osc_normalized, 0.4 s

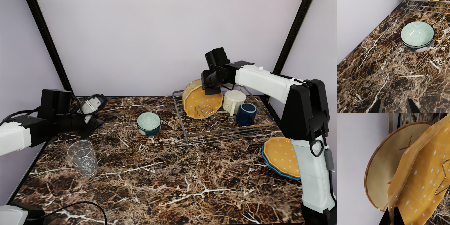R 549 -157 201, 73 13 -68, -67 -10 -74, 5. L 335 272 192, 72 -37 -58, -64 -69 -35, 31. Camera -179 20 667, 76 -1 -65, -1 -100 0

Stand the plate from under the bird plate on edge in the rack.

[0.009, 0.004, 0.016, 0.002, -0.020, -0.006, 0.48, 0.000, 0.000, 0.000, 0.000, 0.000, 0.000, 0.31]
